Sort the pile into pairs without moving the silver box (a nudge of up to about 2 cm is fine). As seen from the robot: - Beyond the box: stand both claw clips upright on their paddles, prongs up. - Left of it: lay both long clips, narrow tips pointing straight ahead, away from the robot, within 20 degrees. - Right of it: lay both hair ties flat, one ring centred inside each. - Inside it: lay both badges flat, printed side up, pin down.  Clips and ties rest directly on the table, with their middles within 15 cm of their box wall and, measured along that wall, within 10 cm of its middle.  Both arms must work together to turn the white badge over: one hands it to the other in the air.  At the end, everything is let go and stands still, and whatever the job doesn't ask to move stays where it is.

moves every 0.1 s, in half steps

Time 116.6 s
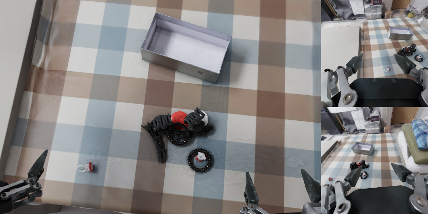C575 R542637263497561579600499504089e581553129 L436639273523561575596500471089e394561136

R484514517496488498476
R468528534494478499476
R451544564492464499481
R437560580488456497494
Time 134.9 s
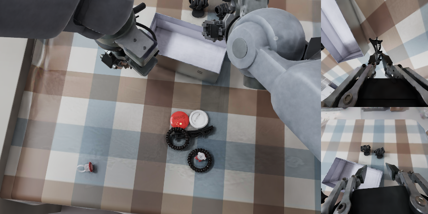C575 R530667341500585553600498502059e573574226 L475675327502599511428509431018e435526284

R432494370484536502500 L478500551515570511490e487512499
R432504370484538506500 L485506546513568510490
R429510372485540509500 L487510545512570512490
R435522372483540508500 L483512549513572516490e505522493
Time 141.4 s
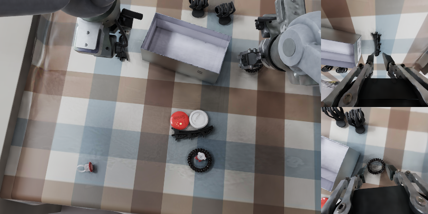C575 R551685329496596529599499516053e581562235 L470674345502596526401498517026e423536282

R504512500
R502504501500502500514
R501500503500502500511e501492509
R499500502499500502508e501490509
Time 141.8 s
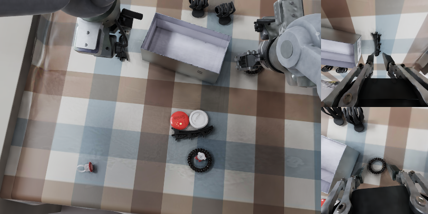C575 R550686329496596529599500515062e581562236 L470674345502596526401498517026e423536282

hold
R504500502
hold
hold
R500476500
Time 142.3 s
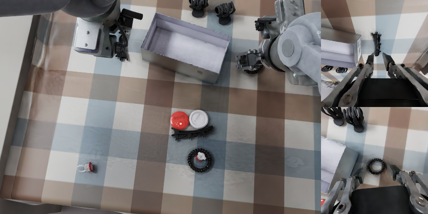C575 R551686329496596529599500515062e581561237 L470674345502596526401498517026e423536282

R500452500
R500440504
R495440507e534458506
R497464503e522466509
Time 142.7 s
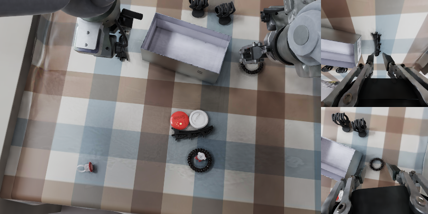C575 R551676329495596528599501515062e586556236 L470674345502596526401498517026e423536282

R502484505
hold
hold
hold
hold
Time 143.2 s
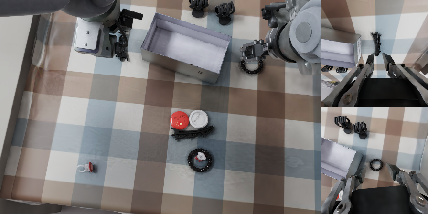C575 R551675330496596529599500516062e587554237 L470674345502596526401498517026e423536282

hold
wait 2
R479484482498514499492
R457466464494526499492
R407458438488542503494
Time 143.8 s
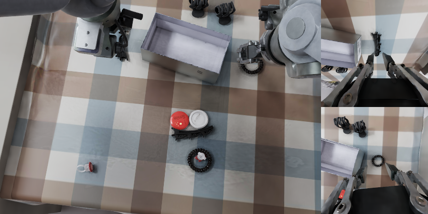C575 R547671324502597525600498500056e587556235 L470674345502596526401498517026e423536282

R387458423483554504500e472526505
R365488414481556509500e453538513
R376512418483556508500
R378536413483560510500
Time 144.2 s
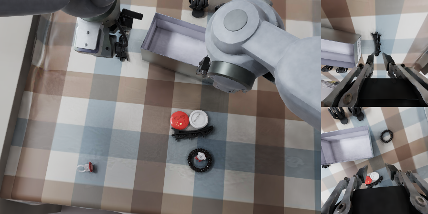C575 R525670307506599512591499458055e578564235 L470674345502596526401498517026e423536282

R376544408482560512500
R400538424486548512500
R427530442490536509500
R464516472494520504500
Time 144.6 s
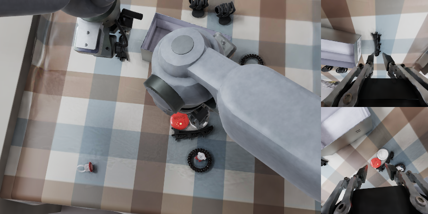C575 R507676294502600502574500432055e568573233 L470674345502596526401498517026e423536282

R486506492497506501500
hold
hold
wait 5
R500512500500488500500
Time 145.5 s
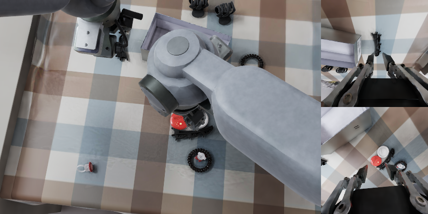C575 R507677293502600501573500432055e567574233 L470674345502596526401498517026e423536282

R500524500500478500500
R501542498500480500500
R501552498500486500500
R502542496500494500500
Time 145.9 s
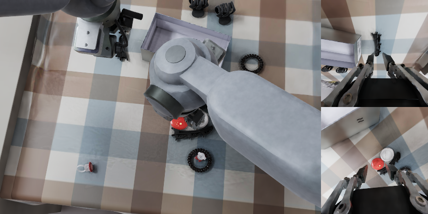C575 R507684294501600502580501441055e565575234 L470674345502596526401498517026e423536282

R502532494
R502518496
R500510496
R498504495498498499478
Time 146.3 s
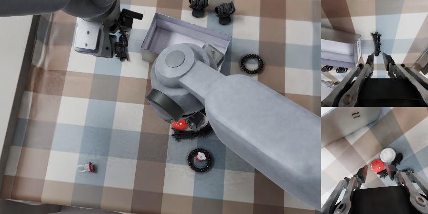C575 R507687294501600502580500441053e564575233 L470674345502596526401498517026e423536282

R498504495498498499478
R500502496500500500484
R499502497500500500492
R501502498500500500492e504494506
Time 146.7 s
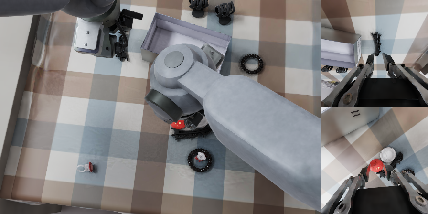C575 R507687294501600502581500441043e564575234 L470674345502596526401498517026e423536282

R501502498500500500492
R501480498
R501458498
R497446503
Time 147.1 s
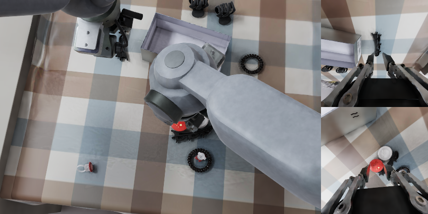C575 R507683292502600501581499441043e566574234 L470674345502596526401498517026e423536282

R496442509
R497464507
R498484506
R499494502
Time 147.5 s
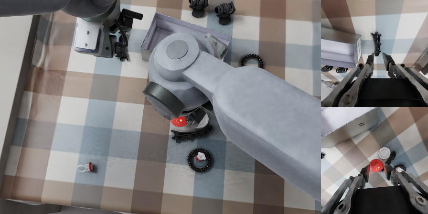C575 R507677293502600502581500441043e568573234 L470674345502596526401498517026e423536282

R499496502
hold
hold
hold
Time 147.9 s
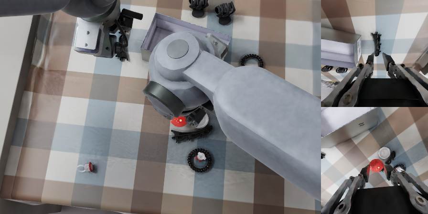C575 R507677293501600502581500441043e568572235 L470674345502596526401498517026e423536282

hold
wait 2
R508486527501494498490
R515470556503488497490
R525450598509482495490 L513486480498482495500
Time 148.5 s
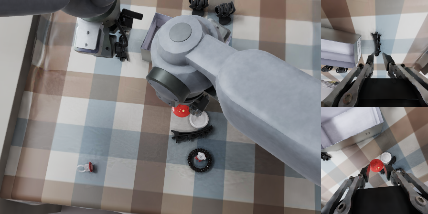C575 R509673300502600503584500446043e567570238 L470674344502597526401498514026e422536282

R531440620511480496490 L528472460494464489500
R536454635511478494490 L554458434491446481500e442506493
R538474638511478494490 L564452421489434476500e436518486
R531518605509484495490 L573476405484430471500
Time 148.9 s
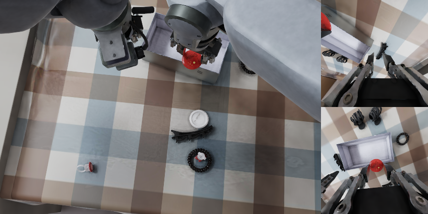C575 R514666326504599511592501460043e563563248 L477667332504598522404510472026e413538280

R526554572506490496490 L573498405484432476500
R515568530502494496490 L568514407483432478500
R512560512 L563516409482430477500e485572463
R506534502 L559516414483430480500e488578458
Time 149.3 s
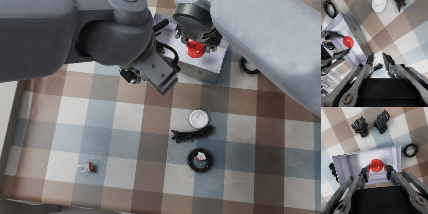C575 R517676334505599514593501463043e555562252 L489669315510598515433518428026e410548275

R504514495 L561516413480432481500
R501504498e501488509 L567516411479432482500
Re502486512 L563516414479430482500
R506500502 L565516410477430483500
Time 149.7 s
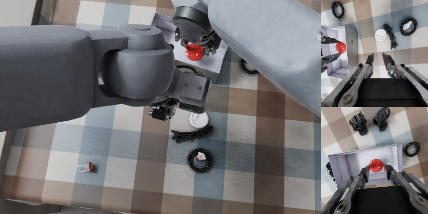C575 R517678333505599513593500463043e554561253 L503672297519598506475510404026e411558270

R504500502 L551518422479424489500e568428555
L537520429479424493500e557456533
L526524429479426498500e541490511
L511518450486450503500e525502502
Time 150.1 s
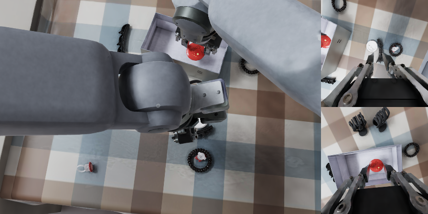C575 R517678333505599513593500463043e554561253 L511674285523597503514499401026e418552275

Re501490507 L502510475494480504500
Re501490507 L498502495
R505498504
hold
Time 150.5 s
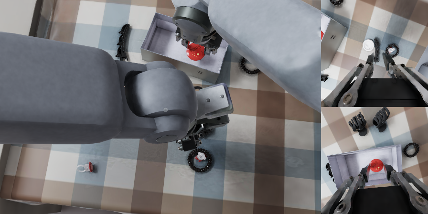C575 R517678333505599513593500464043e554560254 L511675283522597502519498402026e420552275

hold
hold
hold
hold
hold
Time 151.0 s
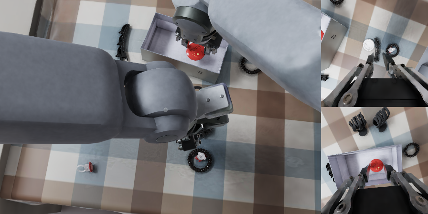C575 R517678333505599513593500464043e554560254 L511675283522598502519498402026e420553275

R501518498 L502520501
R501534498 L501540503
R500538496 L500550500
R499532493 L496546500e527504498
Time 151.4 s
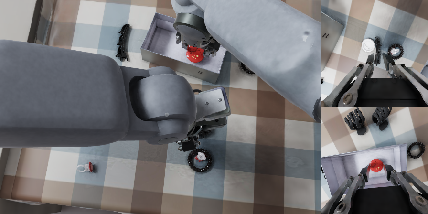C575 R517683334505599514593501463043e551561254 L511682283522597502519498402026e423555274

R500522496 L498534499e525496502
R500516496 L497522503
R497510497 L500512504
R497504497 L501506503
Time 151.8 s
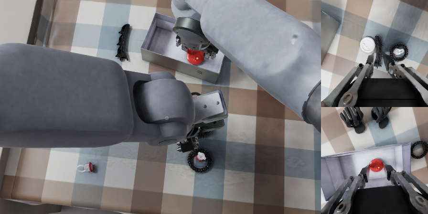C575 R518685334505599514593500463043e548562254 L511686284522598502519498402026e426555274

R497502497498498499514 L501504498499500497482
R497502497498498499511e499492506 L501502498501500498482e505494504
R499502497500498500508e500492504 L499502497500500500487e507494505
L499502497499502502490
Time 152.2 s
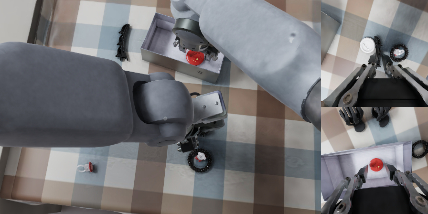C575 R517686333505599513593500464052e548561255 L511686284523597503519498402018e427554274

L499502497500500500490
L501502498500500500490
hold
R498476499 L501480498
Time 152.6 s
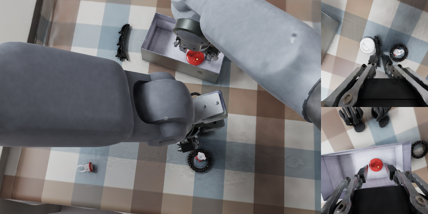C575 R517685333505599513593500464052e550561255 L511686284522597502519498402018e426553275

R498452499 L498456499
R500426504 L503444503
R498414506 L507442503
R495422507 L507464499
